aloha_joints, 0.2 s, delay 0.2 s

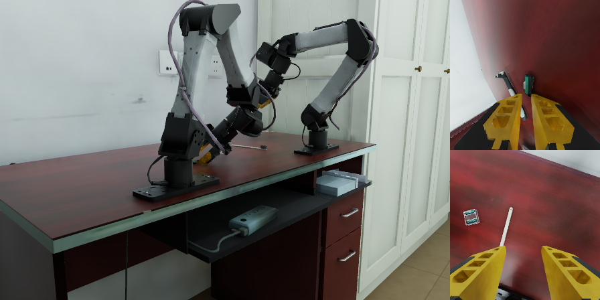R joints 4 54 47 -56 -8 -14, 223 -270 148, 44 17 -88, 35 -94 -1, 52. L joints -80 107 53 -57 -42 -26, 150 111 20, 62 38 -69, -62 -31 -72, 13. Camera -597 810 232, 66 -72 -18, -74 -68 0
[-1.392, 1.868, 0.932, -0.990, -0.728, -0.448, 0.14, 0.065, 0.941, 0.823, -0.978, -0.137, -0.253, 0.55]

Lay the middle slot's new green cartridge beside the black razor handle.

[-1.258, 1.617, 1.075, -1.155, -0.485, -0.231, 0.32, 0.065, 0.941, 0.823, -0.978, -0.137, -0.253, 0.55]
